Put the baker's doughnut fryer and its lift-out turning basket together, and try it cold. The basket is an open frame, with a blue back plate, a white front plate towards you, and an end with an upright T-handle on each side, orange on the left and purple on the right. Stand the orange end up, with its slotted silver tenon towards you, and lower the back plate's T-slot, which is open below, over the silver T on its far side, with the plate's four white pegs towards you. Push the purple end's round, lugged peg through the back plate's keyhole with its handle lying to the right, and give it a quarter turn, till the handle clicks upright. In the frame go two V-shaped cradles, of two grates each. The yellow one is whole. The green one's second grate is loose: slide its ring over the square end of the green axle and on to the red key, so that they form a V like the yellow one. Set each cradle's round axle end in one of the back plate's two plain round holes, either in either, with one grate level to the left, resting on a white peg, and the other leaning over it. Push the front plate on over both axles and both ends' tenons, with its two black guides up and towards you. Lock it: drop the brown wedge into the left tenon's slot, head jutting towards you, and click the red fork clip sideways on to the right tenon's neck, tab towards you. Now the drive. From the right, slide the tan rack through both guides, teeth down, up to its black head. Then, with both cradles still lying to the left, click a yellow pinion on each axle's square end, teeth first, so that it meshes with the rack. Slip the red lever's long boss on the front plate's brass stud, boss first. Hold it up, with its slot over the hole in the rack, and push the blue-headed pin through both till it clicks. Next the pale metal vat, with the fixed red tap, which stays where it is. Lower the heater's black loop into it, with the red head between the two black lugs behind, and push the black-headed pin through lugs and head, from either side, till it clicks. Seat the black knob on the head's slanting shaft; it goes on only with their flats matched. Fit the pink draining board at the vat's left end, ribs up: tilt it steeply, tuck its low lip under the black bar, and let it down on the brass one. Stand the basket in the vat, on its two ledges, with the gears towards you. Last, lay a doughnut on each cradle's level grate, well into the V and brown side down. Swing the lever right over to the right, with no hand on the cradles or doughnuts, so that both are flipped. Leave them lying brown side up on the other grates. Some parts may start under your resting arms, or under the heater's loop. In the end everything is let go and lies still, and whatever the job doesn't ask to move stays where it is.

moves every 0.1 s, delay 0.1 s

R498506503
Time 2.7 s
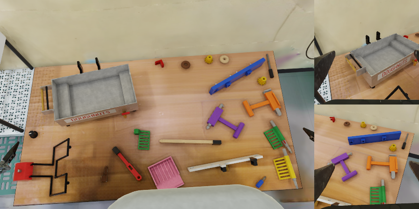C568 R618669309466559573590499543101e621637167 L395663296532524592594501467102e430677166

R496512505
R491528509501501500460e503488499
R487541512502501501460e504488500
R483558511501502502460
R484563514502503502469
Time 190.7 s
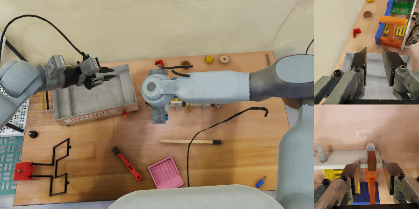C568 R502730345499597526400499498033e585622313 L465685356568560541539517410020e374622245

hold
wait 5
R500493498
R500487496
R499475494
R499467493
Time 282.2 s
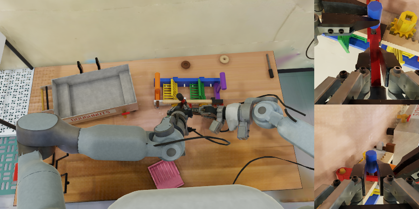C568 R531728338415548523450413499015e640646256 L529721345525565572407537498012e421658290

R501500505
R501500505
R501500504
R501500503
hold
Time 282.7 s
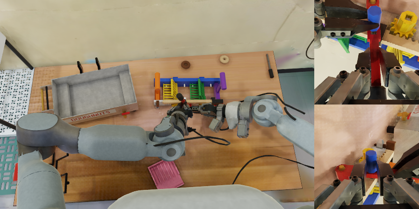C568 R531728339415548523450413499015e639647257 L529721345525565572407537498012e421658290

hold
R500500501 L501500499500500500522
R500500500 L500500499500500500522
R500500499500500500523 L501500499500500500518
R500500499500500500523 L501499500500500500505
R500500500500500500519
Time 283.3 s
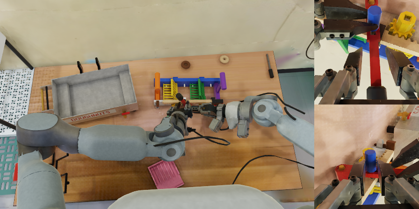C568 R531728339415548523450413499024e639647257 L528721345524565572407537498032e421658290

R500500500500500500506e501496503
Re501496503
hold
hold
hold
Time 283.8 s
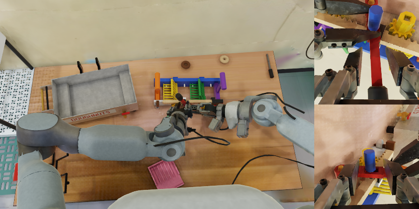C568 R531728339415548523450413499036e640645258 L529721345524565572407537498032e421658290

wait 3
R505497498 L499496495
R511494496 L497492491
R520488493 L495484482
R525484491 L492479477
R531477496499505501500 L483473478
R532470501498510503500 L474471483
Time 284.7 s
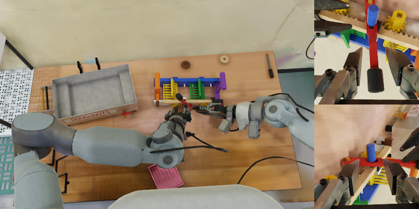C568 R540722337416548525451413500036e643639252 L525714338524565572407537497032e417656289

R539470506495518507500 L465472493
R546472510493525509500 L464474499e458482479
R547482510491527510500 L472481502
R542488510489527510500 L484487501
R538496509488527511500 L493494500
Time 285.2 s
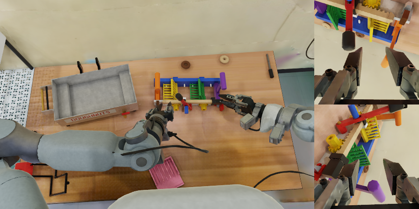C568 R563708344425540553470409528036e649623240 L509703336524565572407537497032e402648282

R536498510488526511500 L498497500
R534502510488526511500
R534502511488526511500
R532504511488526512500 Le500493503
R532505512488526512500 Le500492504
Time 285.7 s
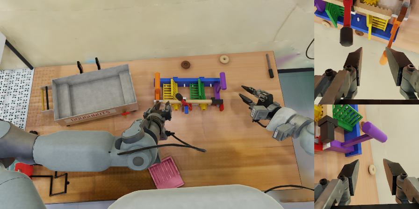C568 R583707353451542576511416553036e650615234 L508702336524565572407537497032e400647281

R531507512488525513500
R531507514488525513500
R530506517488524513500
R528506518488524514500
R530508520489524515500
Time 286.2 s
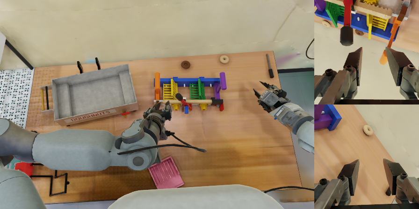C568 R602712360479553582556438555036e650616235 L508702336524565572407537498032e400645282

R531510521489524516500 Le500493503
R532512522490524517500 Le500492504
R533512524491523517500
R535516525491523518500
R536518527492524519500
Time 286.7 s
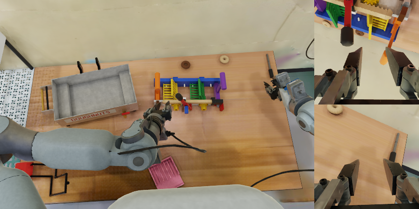C568 R617720370496567574591472531036e649623241 L508702336524565572407537498032e400643283

R534520528494522517500
R533522528496520516500
R524517521498514511500
R517511514499508505500
R506505507500504502500
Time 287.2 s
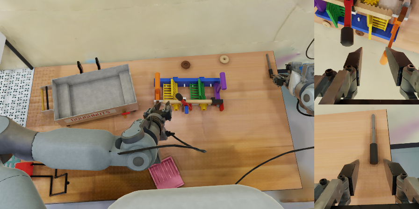C568 R631730381500574567600499501036e646634250 L508702336524565572407537498032e400643283

R501501503
R499499502
R498499502
R498500502
R498500501
R498500501
R498499501
hold
R498500501
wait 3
R499503505
R499507508
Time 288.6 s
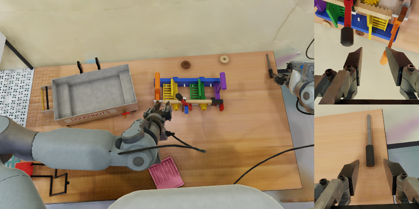C568 R632731383501574567600500499036e645636251 L508702336524565572407537498032e400643283

R500513513
R502516516
R502516515
R503513512
R502510510
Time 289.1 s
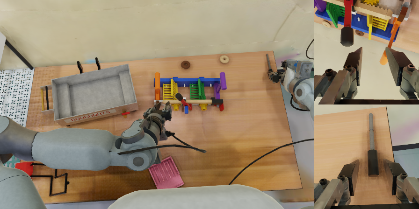C568 R631737389500574568600500499036e641642257 L508702336524565572407537498032e400643283

R502509508
R501505506
R501503504
R500501502500500500464
R500501501500499500464
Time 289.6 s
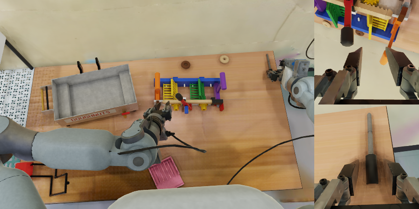C568 R632740392501574568600500498030e639645260 L508702336524565572407537498032e400643283

R500500500500499500475
R500500500500500500485
R500501500500500500485
R500501500500500500485
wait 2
L495499504
L491498509
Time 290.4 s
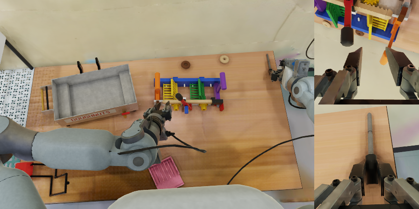C568 R632740392500574568600500499016e639645260 L508702336524565572407537498032e399643282

L475496517500499500540
L464494523500499500540
L447494520501498500540
L438494514501499500523
L433498503500499501511
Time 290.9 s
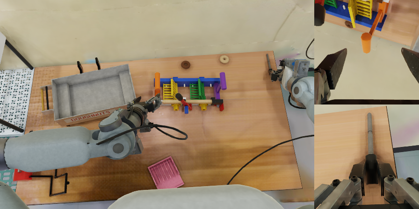C568 R632740392500574568600500499016e639645260 L492701343525565572407538498078e387636268

L434498497e464482430
L435501490e470482426
L435502488
L437502485498497499500
L436504482496494499500
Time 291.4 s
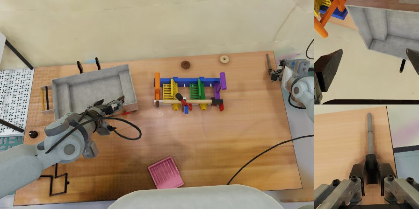C568 R632740392500574568600500499016e639645260 L459700338525565572408538498085e372624233

L436506480492488498500
L436507478489483496500
L438504478487479495500
L437505478485476494500
L442505478485475494500
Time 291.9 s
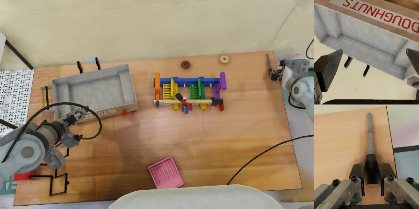C568 R632740392500574568600500499016e639645260 L429704325513577562416542465085e372613209

L442505477484475494500e504484484
L446506476484475494500e503485490
L445508475483474495500
L448510472483474494500
L447510472484474494500
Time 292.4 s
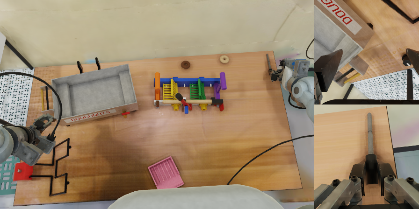C568 R632740392500574568600500499016e639645260 L404708310501592538449533421085e373608201

L447512468484474494500
L447514465483474494500
L449518460484475495500
L452522457486477495500e501488500
L461523457489483496500e502486499
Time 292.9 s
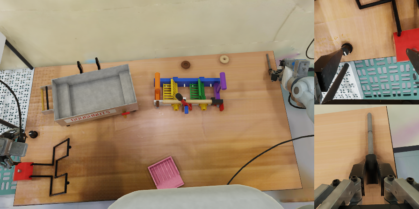C568 R632740392500574568600500499016e639645260 L382716291504599510493511401085e374607200

L467521461491488499500
L480515472494493499500
L488511481497496499500
L493505491
L496502495
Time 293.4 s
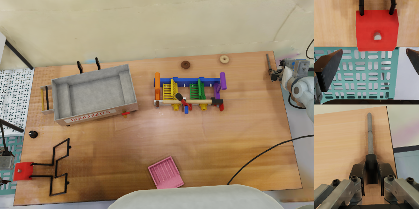C568 R632740392500574568600500499016e639645260 L372724277507600501509500400085e375603199

L497500498
L498500498
L498500499
L498500499
L498500498
L498500498
L498500498
L498500498
L498500499
L498500499
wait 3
L499505499
L500510500
L502518499
L502523499
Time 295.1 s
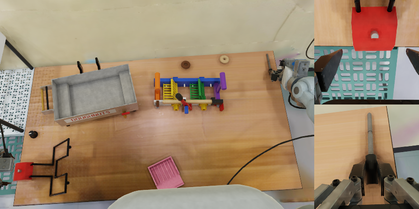C568 R632740392500574568600500499016e639645260 L371727277507600501509500400085e374603200

L501522498
L500519499
L500515499
L500513499
L500508499
